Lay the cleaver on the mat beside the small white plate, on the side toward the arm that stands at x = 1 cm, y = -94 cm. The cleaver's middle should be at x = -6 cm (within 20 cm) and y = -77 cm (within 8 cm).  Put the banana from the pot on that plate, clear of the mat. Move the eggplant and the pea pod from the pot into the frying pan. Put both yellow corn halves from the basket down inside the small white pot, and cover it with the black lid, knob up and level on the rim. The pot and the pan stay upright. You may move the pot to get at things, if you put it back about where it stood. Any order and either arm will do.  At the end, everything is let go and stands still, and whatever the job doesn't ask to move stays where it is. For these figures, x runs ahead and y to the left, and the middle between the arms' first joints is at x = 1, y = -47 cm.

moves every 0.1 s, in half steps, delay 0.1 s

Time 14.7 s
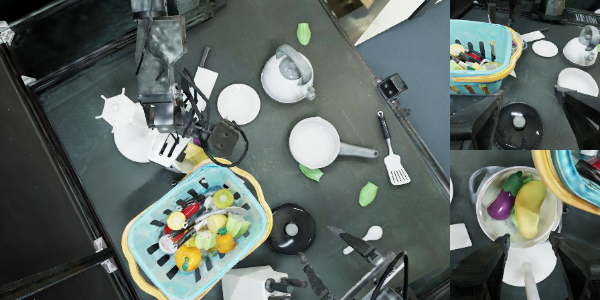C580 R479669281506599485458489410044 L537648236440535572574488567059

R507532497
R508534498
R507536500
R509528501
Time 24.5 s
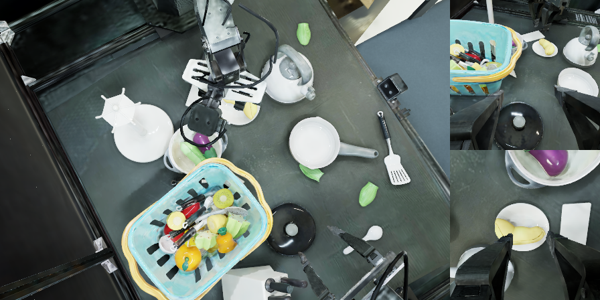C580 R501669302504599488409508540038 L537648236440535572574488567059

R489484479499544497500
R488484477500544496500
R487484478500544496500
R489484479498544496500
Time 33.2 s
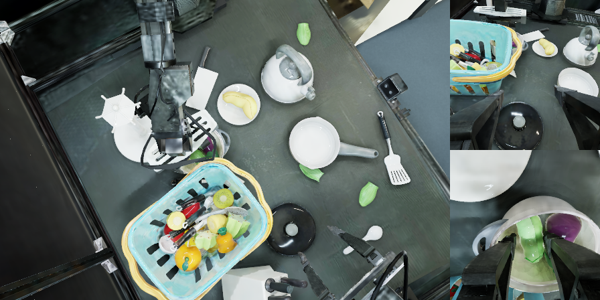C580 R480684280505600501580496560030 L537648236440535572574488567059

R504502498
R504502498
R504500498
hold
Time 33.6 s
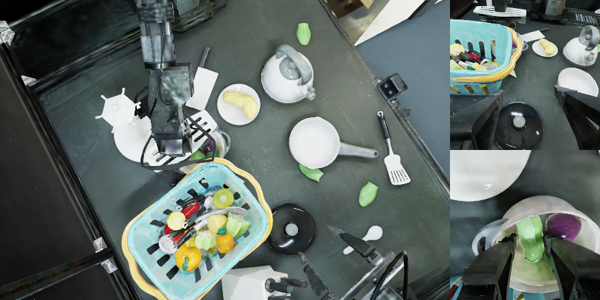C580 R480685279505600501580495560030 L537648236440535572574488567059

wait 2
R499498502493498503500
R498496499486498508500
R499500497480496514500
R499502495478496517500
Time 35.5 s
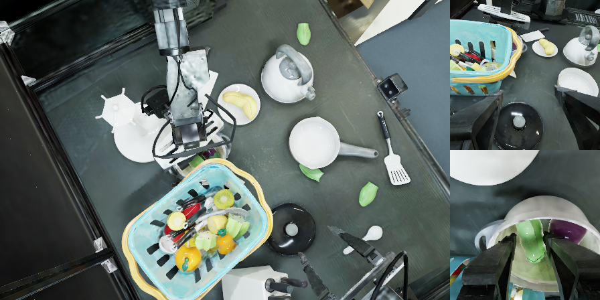C580 R480685276494599484577514562030 L537648236440535572574488567059

R491512515509496496500
R489512522511496497500
R490510520511496497500
R490510517507498500500
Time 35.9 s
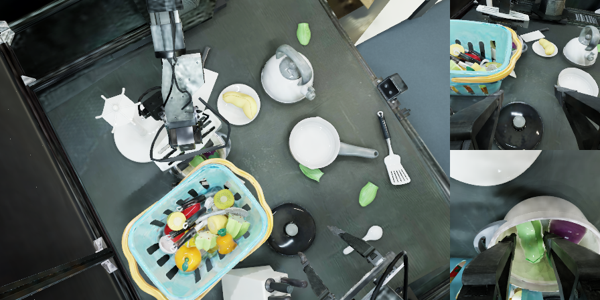C580 R480685276497599486576511564030 L537648236440535572574488567059

R491508515
R492508514
R493508512
R491506511
R493508512
R493508512
R492508509
R491506511503500502494
R491506511503500502494
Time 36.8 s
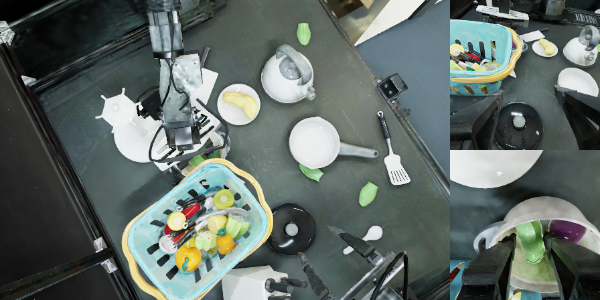C580 R480685277499599488575509565029 L537648236440535572574488567059

R492508509503500502488
R492508509503500502494
R492506509503500502488
R492508509503500502494
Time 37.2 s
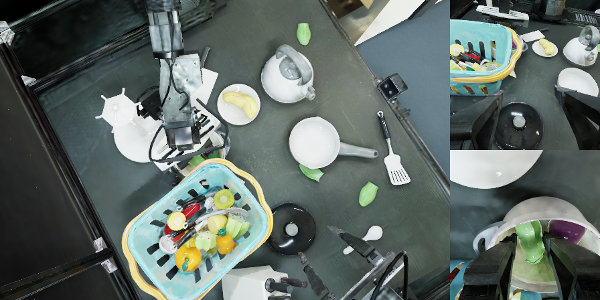C580 R480685277498599488575509565028 L537648236440535572574488567059

R492508509503500502494
R492508509503500502494
R492506509503500502504
R492508509
R491508511
R492508509
R494508510
R492508509
R493508512
R491506515502506504500
R489506519503512507500
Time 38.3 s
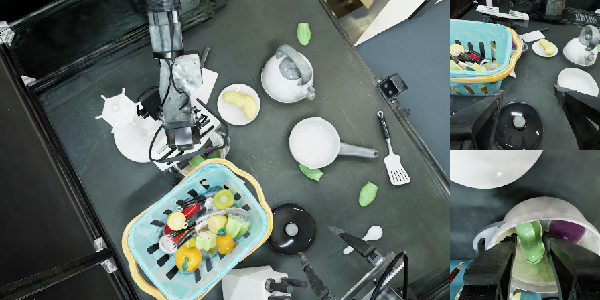C580 R480685277498599488576509565028 L537648236440535572574488567059

R487502518501518510500
R489500519500518512500
R492490516500516512500
R497480512500512512500
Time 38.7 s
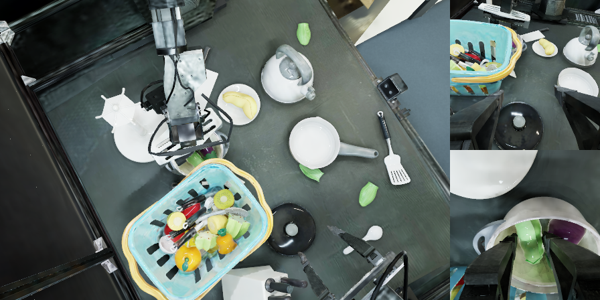C580 R479685279494599488581512557028 L537648236440535572574488567059

R501474510498512511500
R505468503497510510500
R507470497494506506504
R504478493495502501504
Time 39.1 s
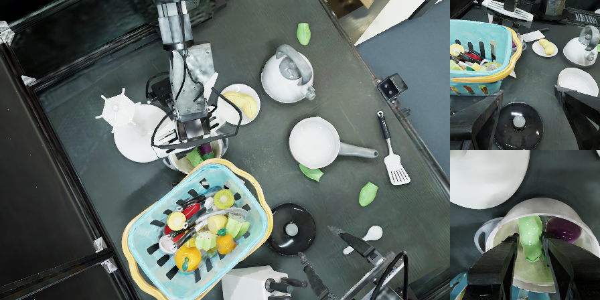C580 R478683282486599491585516550023 L537648236440535572574488567059

R503480490495500501504
R503482490495500501504
R500500500500500500504
R500500500500500500504
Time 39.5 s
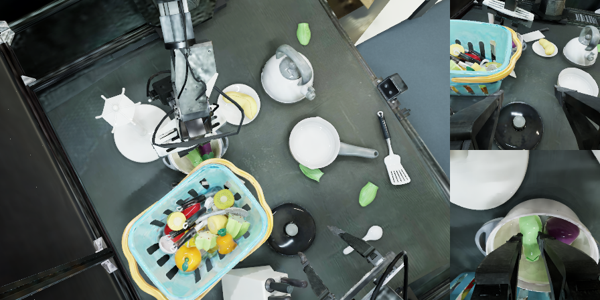C580 R478683282485599492585517549014 L537648236440535572574488567059

R500498500500500500504
hold
hold
R500498500500500500504
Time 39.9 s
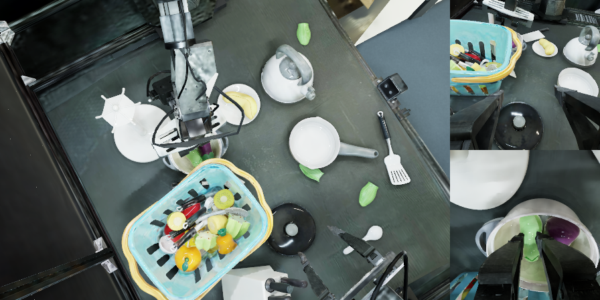C580 R478683282485599492585517549012 L537648236440535572574488567059

R503494495496500500525
R506488490491500499525
R509488485489500498516
R511488486490498497500
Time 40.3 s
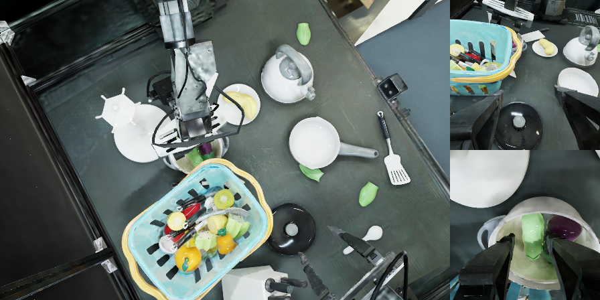C580 R478682281486598490586518549034 L537648236440535572574488567059

R509490485490498497500
R510490483489500498500
R509490485491500499500
R508490491
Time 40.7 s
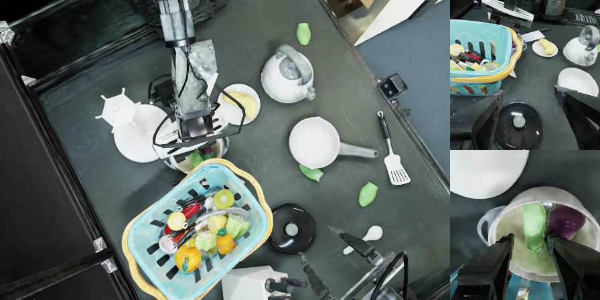C580 R479682279487598486586519548035 L537648236440535572574488567059

R506492494
R503492495
R504492493
R503490495
R503492495
R502494497
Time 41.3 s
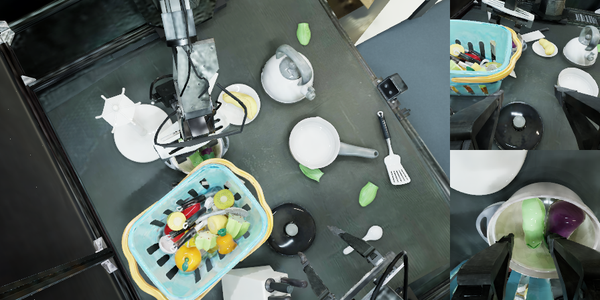C580 R480681278487598484586519548035 L537648236440535572574488567059

R501496498
hold
hold
hold
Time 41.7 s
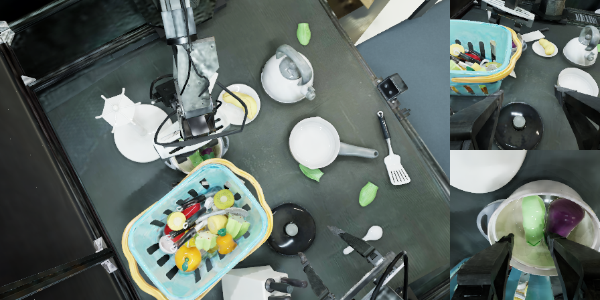C580 R480681278487598484586520548035 L537648236440535572574488567059

hold
R503504495499506495494
R503504488496510491494
R502510489496512491500
R498514492498510492500
R494522499501508494500
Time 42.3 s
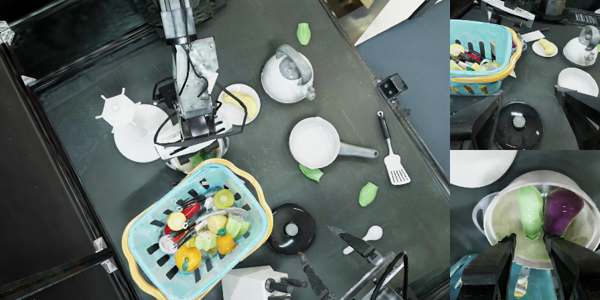C580 R482680276490598481588517544030 L537648236440535572574488567059

R491526507505506496500
R491528511505504499500
R490528513507504500500
R490530513507504500500
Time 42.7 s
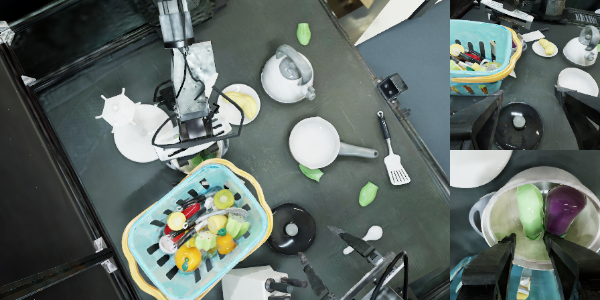C580 R482682275492598480589515542030 L537648236440535572573488567059

R489532514506504501500
R489530514
R492528509503502502500
R490530506502502501500
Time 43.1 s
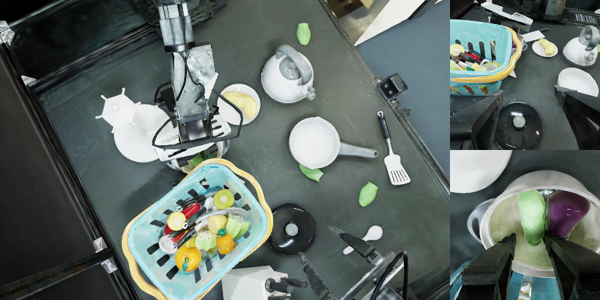C580 R481684275492598481590516541030 L537648236440535572574488567059

R493526508
R493524512
R491522515506502501500
R492522514506500501500
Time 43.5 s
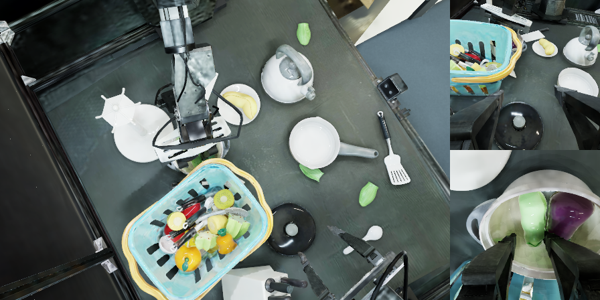C580 R481684274492597479590516540030 L537648236440535572573488567059

R491522515506502501500
R491522515508502502500
R492520514506500501500
R492520514506500501500
R496508511507500500514
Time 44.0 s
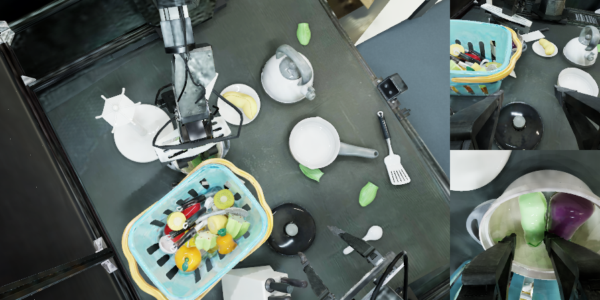C580 R481685274492597478590516540030 L537648236440535572573488567059

R499494509508500498514
R504494509508500498509
R507498509505500499505
R506500506
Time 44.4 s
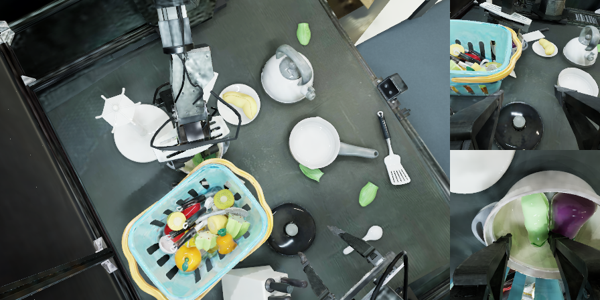C580 R481684275492598481590515540040 L537648236440535572573488567059

R505500503
R505500503
R504500505
R505502503
R505500503
R505502503
R503502502
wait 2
R501502505500508500500
R502502508500516500500
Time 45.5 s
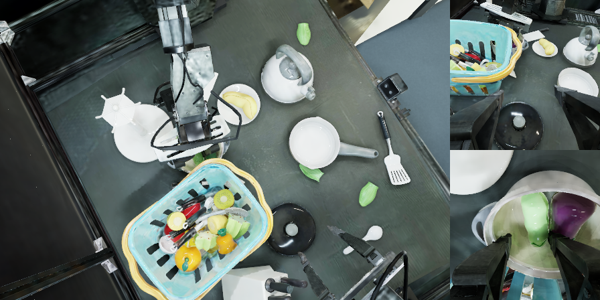C580 R481684276492598482591515540041 L537648236440535572573488567059

R503502514500520500500
R500502516500522500500
R496502514502514501500
R495502509502508501500
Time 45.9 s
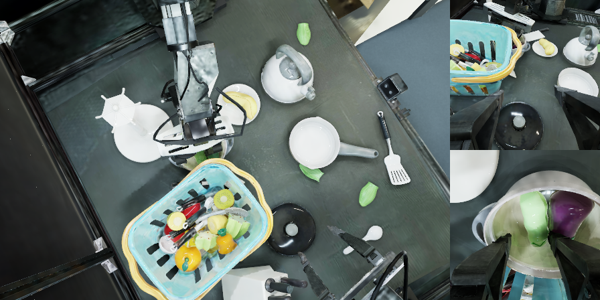C580 R482684277491598482594514530042 L537648236440535572573488567059

R493504508
R492502505
R492502505
R492502505
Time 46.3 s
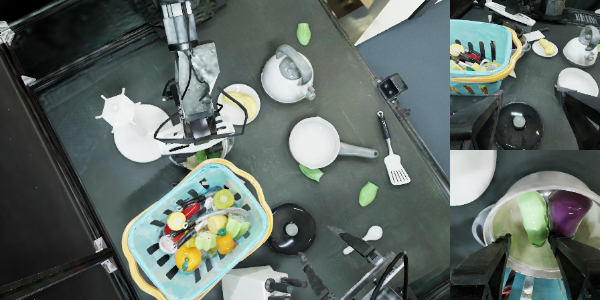C580 R482684277491598483595514529042 L537648236440535572573488567059

R492502505
R493500503
R495502501
R496502500
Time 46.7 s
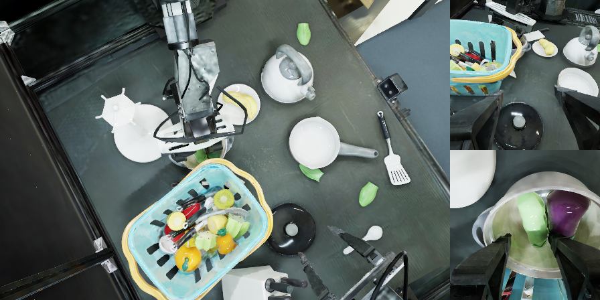C580 R482684278491598483595514528042 L537648236440535572573488567059

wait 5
R503498502503496495485
R509494508508492491485
R508492507513488482492
R507490504517484475500
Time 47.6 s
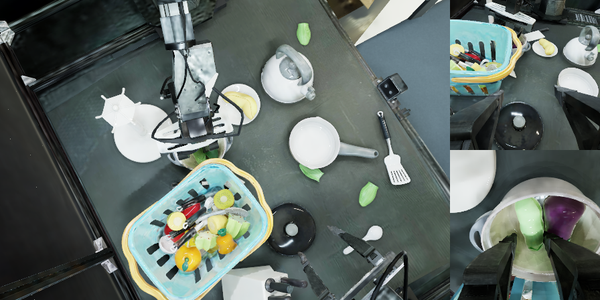C580 R482684280495599487594509532028 L537648236440535572573488567059

R503492499518484474500
R501494498518484474500
R502496497517484475500
R503496495516486477500
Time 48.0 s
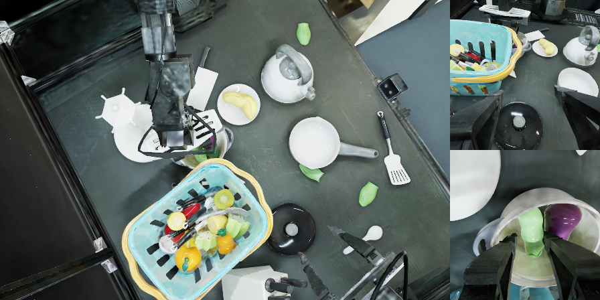C580 R481685282509600501590491542028 L537648236440535572573488567059

R503500495511490486500
R504504493507494492500
R504508493
R503512495
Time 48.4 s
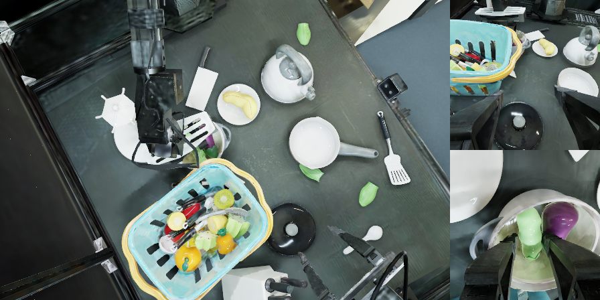C580 R481685283517598509587481545027 L537648236440535572573488567059

R502510497
R502508497
R503508495
R503508495
R502508497
R502508497
R502508497
R503508495
R502508497
R502508497498498499495
R502508497498498499495
R502506497500500500494
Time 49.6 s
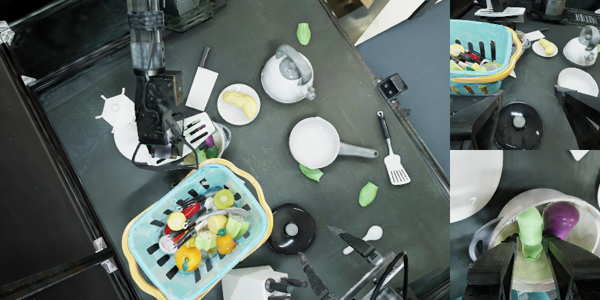C580 R482685282517598509587480546024 L537648236440535572573488567059

R501504498500500500494
R501506498500500500495
R502504497500500500495
R502504497500500500507
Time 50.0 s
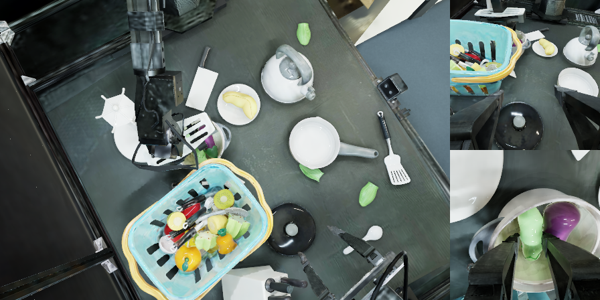C580 R482685282518598509587480546023 L537648236440535572573488567059

R504504498
R502504497
R502504497
R502504497
R502504497
R502504497
R502504497
R501494498
R500486500498500499500
R501480498
